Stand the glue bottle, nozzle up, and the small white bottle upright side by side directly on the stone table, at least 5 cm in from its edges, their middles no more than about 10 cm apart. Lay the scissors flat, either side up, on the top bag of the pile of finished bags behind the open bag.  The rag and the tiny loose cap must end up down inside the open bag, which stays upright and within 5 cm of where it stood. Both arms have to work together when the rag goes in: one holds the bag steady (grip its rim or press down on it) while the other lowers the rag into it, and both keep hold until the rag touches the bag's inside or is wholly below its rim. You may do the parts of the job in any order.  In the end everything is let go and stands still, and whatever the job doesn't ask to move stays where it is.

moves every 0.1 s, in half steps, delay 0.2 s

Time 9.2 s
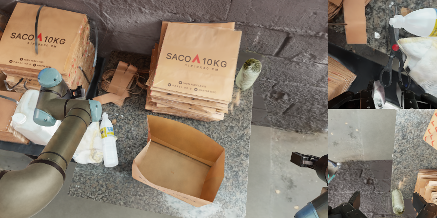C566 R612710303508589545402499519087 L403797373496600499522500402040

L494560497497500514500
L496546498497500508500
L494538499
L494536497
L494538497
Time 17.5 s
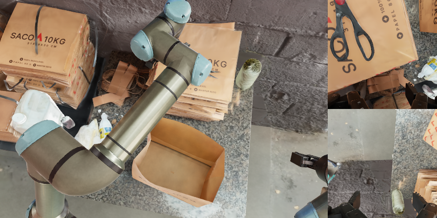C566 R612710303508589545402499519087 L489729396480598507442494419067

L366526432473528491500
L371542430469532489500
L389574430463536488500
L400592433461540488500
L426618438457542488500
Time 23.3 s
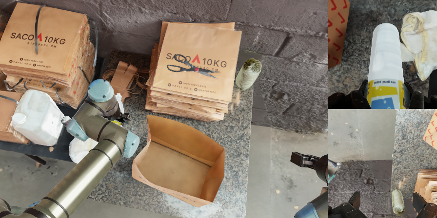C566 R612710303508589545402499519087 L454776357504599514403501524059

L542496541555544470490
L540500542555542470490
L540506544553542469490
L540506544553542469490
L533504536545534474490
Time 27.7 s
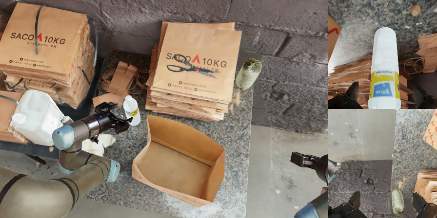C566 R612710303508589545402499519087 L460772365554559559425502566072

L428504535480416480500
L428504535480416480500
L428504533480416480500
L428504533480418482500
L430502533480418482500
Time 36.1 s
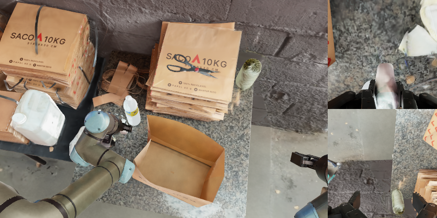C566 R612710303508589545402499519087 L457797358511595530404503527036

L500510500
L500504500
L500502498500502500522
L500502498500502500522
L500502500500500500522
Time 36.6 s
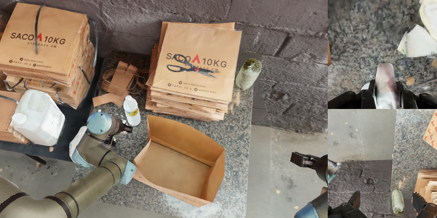C566 R612710303508589545402499519087 L457798358510595530404502527036

L500500500500500500516
hold
hold
hold
hold
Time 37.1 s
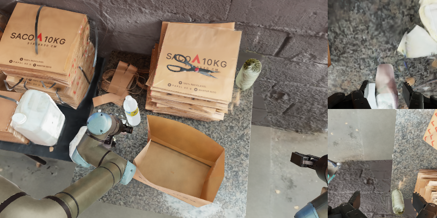C566 R612710303508589545402499519087 L457799358510595530404502528058

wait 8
L497474492
L494446483
L477418471499498492514
L464414464497496486514
L424430458492492463513
L396450453487490448500
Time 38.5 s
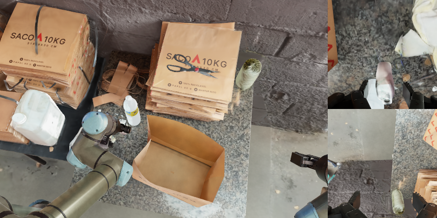C566 R612710303508589545402499519087 L453786354514594530404506527071

L370466452485488434500
L370466452485488434500
L370470454485486434500
L370472454485486434500
L376498455485486432500
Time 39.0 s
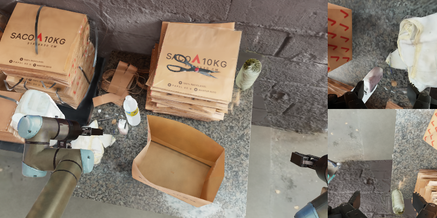C566 R612710303508589545402499519087 L427777343553582523415551516072

L380520455485486430500
L398558459485486432500
L409576462486488438500
L431596469487490446500
L438600474491490453500
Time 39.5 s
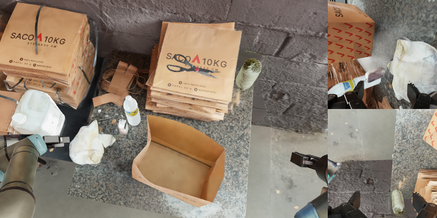C566 R612710303508589545402499519087 L402783333586547522452588500072

L462598482493494467500
L475592487496496479500
L492580495497500492500
L496572498
L500542500
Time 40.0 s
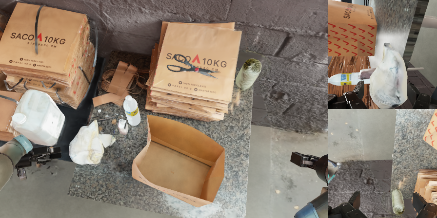C566 R612710303508589545402499519087 L393804329593526524475597493072

L500520498
hold
hold
R468508501494498501460 L518502502
R437518504486498503460 L536502506
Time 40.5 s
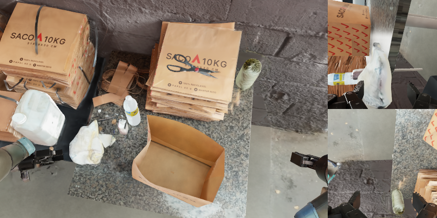C566 R612710303508589545402499519087 L393809329594526524475597493072

R399528506477496504461 L552500507500498500500
R387530506474496503477 L551500509
R375532507472494503492 L552500507
R377532507472494503500 L547500509
R377534507472494503500 L530498505500500500460
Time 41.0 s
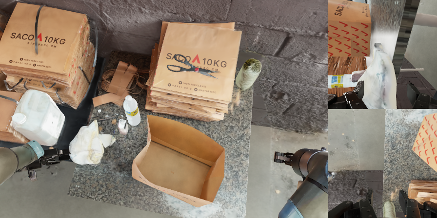C566 R591716304505595530401500516048 L402809331593526525475597493072

R377532505472494503500 L514498501500500500460
R377534505472494503500 L502498500500500502460
R377532505472494503500 L500500500500500500460
R397528505477496504500 L500500500500500500460
R415522503482498502500 L500500498500500500469
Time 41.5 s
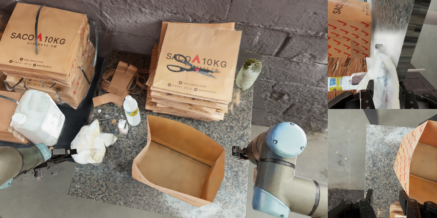C566 R563724305501600508401500511048 L406809331593526525474596493031

R458512502490498501500 L500500500500500500470
R480504502 L500500500500500500470
hold
hold
hold
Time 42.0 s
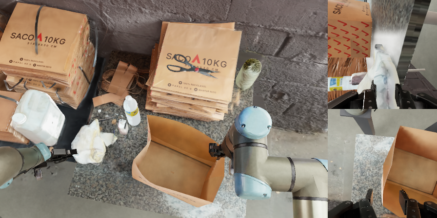C566 R553726306500600500400500510048 L406809331593526525475597493031

hold
hold
hold
hold
hold
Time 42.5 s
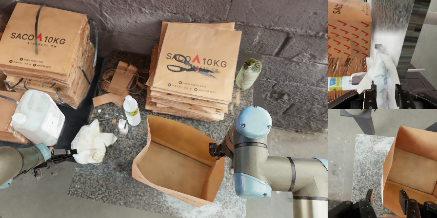C566 R553726306500600500400500510048 L406809331593526525475597493030

hold
hold
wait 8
R500526498 L510474499497500512490
R500552498502502500500 L521450496496500522490
R502570498 L529424495493500533490
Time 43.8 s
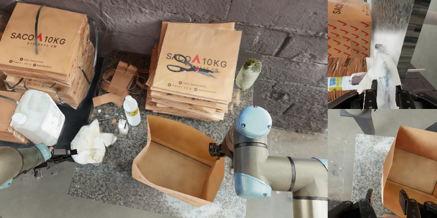C566 R553727306500600500400500510048 L406809331593527525474596493030

R502566500 L529422495493502533490
R500562500 L533408495490502541490
R498560500 L535398494487500545490
R498536500 L539384492486500555490
R498516500 L541380492486500557490
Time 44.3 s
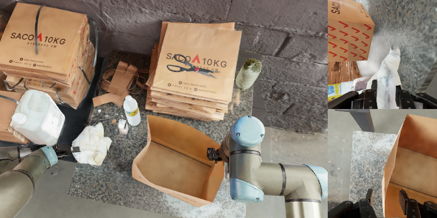C566 R553742306500600500401500511048 L413790330581555521447584486030

R498500500500500500460 L543374492486500557490
R498500500500500500460 L541372494486500555490
R498500500500500500460 L543370494487500547490
R500500500500500500468 L545368497490502539490
R500500500500500500483 L550362499491502525490
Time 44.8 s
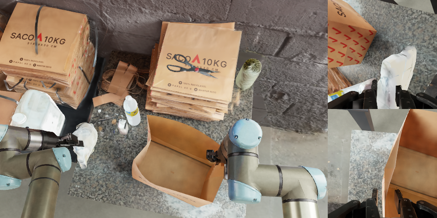C566 R553744306500600500401500511016 L423762328550586512417552478030

R500500500500500500490 L554356500492502517490
R500500500500500500490 L556354500493502509490
R500500500500500500490 L556356500493502505490
L556356502496504504490
L558356502494504503490
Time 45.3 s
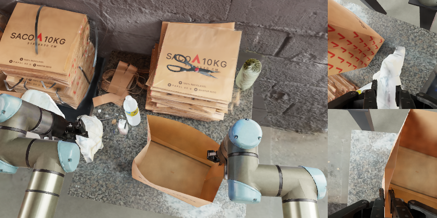C566 R553744306500600500401500511010 L435731327538592505411538477030

L562356502493504505490
L564360501493502505490
L581370496493504505490
L593382492493504505490
L616406486491504505490
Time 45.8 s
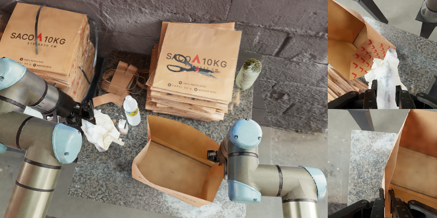C566 R553744306500600500401500511010 L449699327535594499409534477030

L629424481493504505490
L641454476491504505490
L647470475493504505490
L646486473493502505490
L644490473494502503490
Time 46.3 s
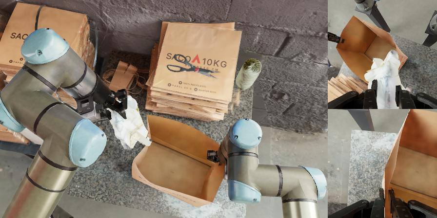C566 R553744306500600500401500511010 L478684323531595492407528479030

L615494480496502504490
L588496485496502502490
L545496493
L519496496
L502496500
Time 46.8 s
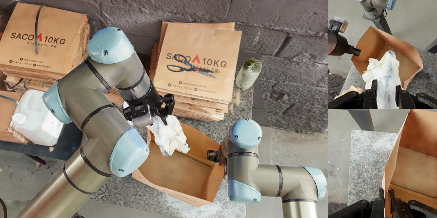C566 R553744306500600500401500511010 L502683319528595488405525479030

L500496500
hold
hold
hold
hold
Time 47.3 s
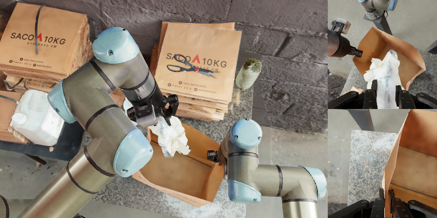C566 R553744306500600500401500511010 L503683319528595488406525479030

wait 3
L511532495
L521566492
L532612485
L536628484
L540642480
L542642482
L542644482
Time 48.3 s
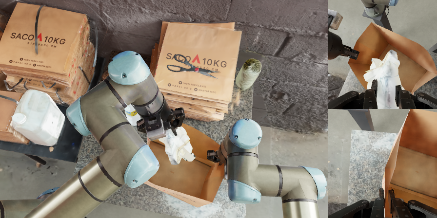C566 R553744306500600500401500511010 L509705316529595488406526479029

L540644482
L540642480
L540644482
L542644482
L540646482
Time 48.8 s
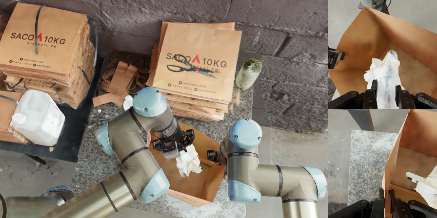C566 R553744306500600500401500511010 L519737312529595488406526479029

L540640482
L536634482
L532616485
L528602487
L507586489499502506490
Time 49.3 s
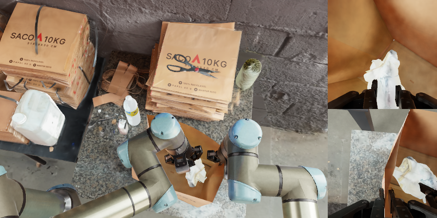C566 R553744306500600500401500511010 L528767308529595488406526479029

L489578489499502512490
L457558491498504520490
L438542494495504526490
L422532494495506530490
L422528496495506530490
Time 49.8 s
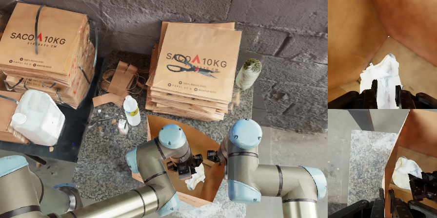C566 R553744306500600500401500511010 L524782306519597486403516481029

L424528496497506528490
L424528496495506528490
L428526497495504528478
L430526497495504526480
L460516498498502516528
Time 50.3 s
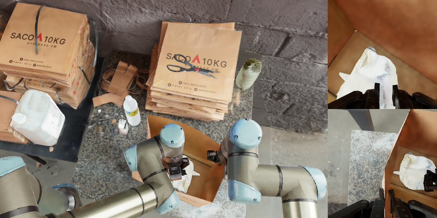C566 R553744306500600500401500511010 L507788305496598482401494484021

L482508498499502508528
L496504500500500502528
L498502500500500502519
L498502500500500500507
hold
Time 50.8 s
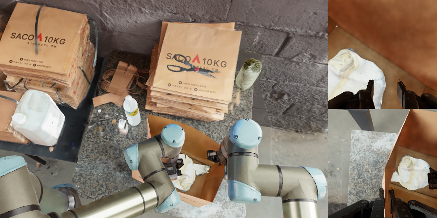C566 R553744306500600500401500511010 L502790305490598481402487485049

hold
hold
hold
hold
hold
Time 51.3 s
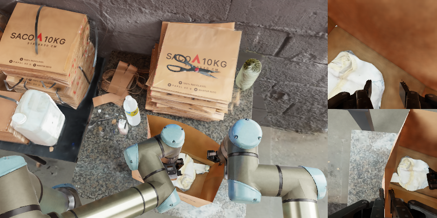C566 R553744306500600500401500511010 L502790305490598481402487485049

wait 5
L500466500
L500432500
L500382500
L500362500
R500500500500500500526 L502344500
R500500500500500500526 L502346500
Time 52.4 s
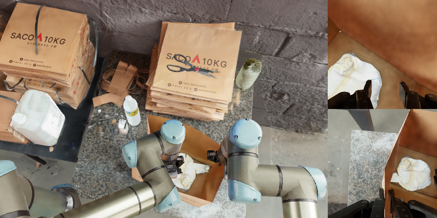C566 R553744306500600500401500511010 L502773304489598481402487485049

R500500500500500500526 L502344500
R500500500500500500516 L500346500
L496346504
L491346507
R500470500 L458376538
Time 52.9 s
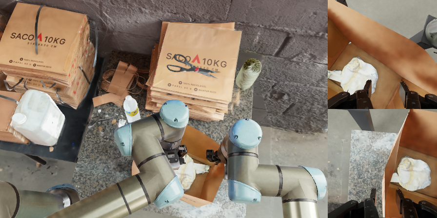C566 R553744306500600500401500511036 L502738305490598481402487485049

R500438500 L427406567
R516404498500500500540 L392458593
R533394495500500500540 L385480601
R569408493500500500540 L379502604
R591430491500500500538 L381500604
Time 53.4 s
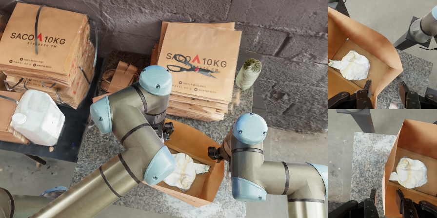C566 R555730305500600500401500511049 L485719319490598481402487485049

R612450489500500500526 L383512604
R612452489500500500514 L385524605502502500500
R596462490 L395552604504502498480
R577470492 L401568600506504497480
R541484496 L416598592507504495481
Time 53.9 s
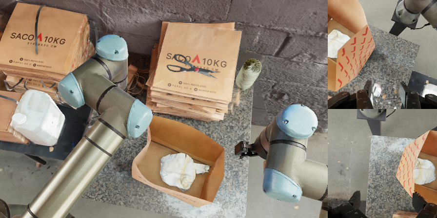C566 R578717303500600500401500511087 L459723343490598482402487486048

R518492498 L425612585509504495500
L436626576509504495500
L440630574509504495500
L444632573509504495500
L444634573511504495500
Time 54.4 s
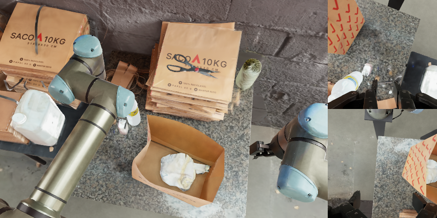C566 R583715303500600500401500511087 L442748362494599489401493488029

L446632571511504495500
L444634571509504495500
L449634565509504495500
L451634561509504495500
L470630539504502496500
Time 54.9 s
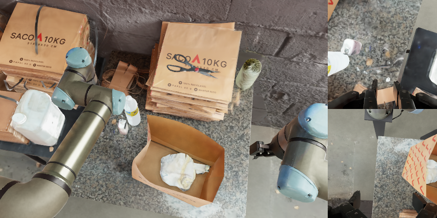C566 R583715303500600500401500511087 L429778378498600497400497491029

L484626522
L498604504
L498586502
L500564500
L500556500
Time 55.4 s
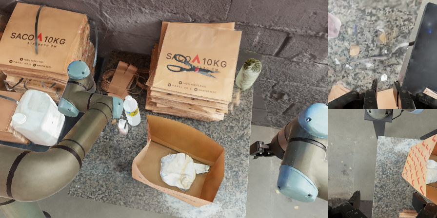C566 R583715303500600500401500511087 L425803384499600500400499492029

L500532498
L500516498
hold
hold
hold
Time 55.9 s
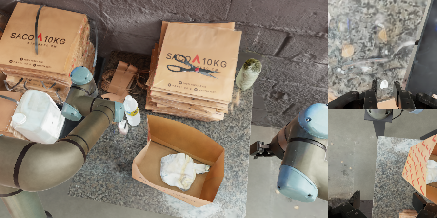C566 R583715303500600500401500511087 L425810384499600499400499492029

L502504500502500498500
L502504500
L502506500
L502504500
L502506500
L502506498
L502506498
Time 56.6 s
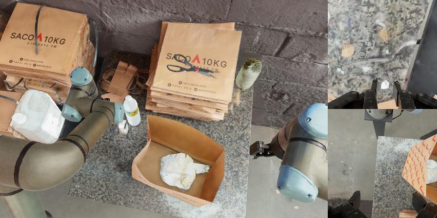C566 R583715303500600500401500511087 L426811384500600500400500492029

L502504498
L502504500
L502504500
L502506500
L500506500
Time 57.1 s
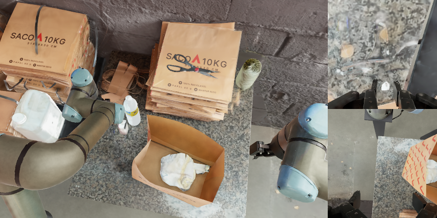C566 R583715303500600500401500511087 L426812384500600500400500492029

L500506500
hold
L500504500
hold
L500504500
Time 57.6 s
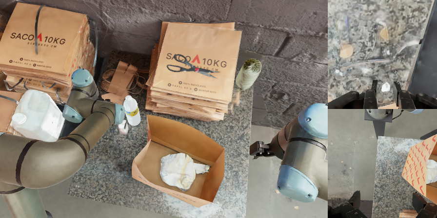C566 R583715303500600500401500511087 L426813384500600501400500492029

L500500500
hold
L500498498
hold
L500496500500500500471
L500496500500500500471
L500496500500500500473
L500498500500500500488
L500498502500500500490
L500498502500500500490
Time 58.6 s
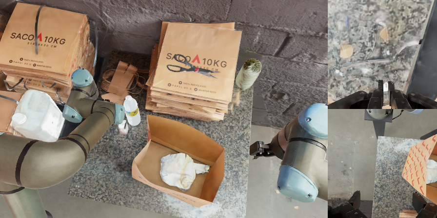C566 R583715303500600500401500511087 L426813384500600500400500492010

L500466498500500500490
L501436492
L503390486
L506370483
L515354475502500502490
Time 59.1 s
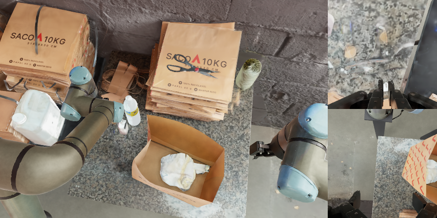C566 R583715303500600500401500511087 L426803382500600500400500492010

L521356468502500504490
L533360455503500508490
L540360448503500510490
L546362442503500512490
L548364445501500512490
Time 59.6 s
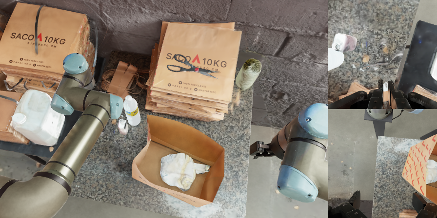C566 R583715303500600500401500511087 L431771374496600501400496492010

L548368443501500510490
L550366441503500510490
L561374438503500510490
L573380435503500512490
L592402431501500510490
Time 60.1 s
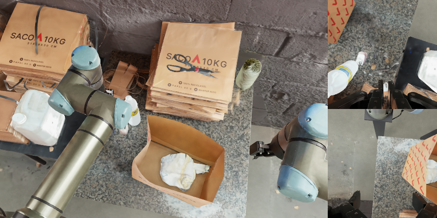C566 R583715303500600500401500511087 L443740361487599503401488492010

L602414428503500510490
L618440428503500508490
L626454429503500508490
L634478431501500508490
L636490434501500508490
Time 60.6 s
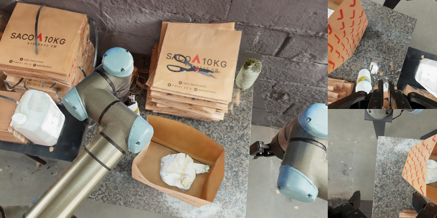C566 R583715303500600500401500511087 L467723344480598504402480492010

L640500434501500506490
L640500434501500506490
L640500432
L640500432499500506490
L640502432499498506490
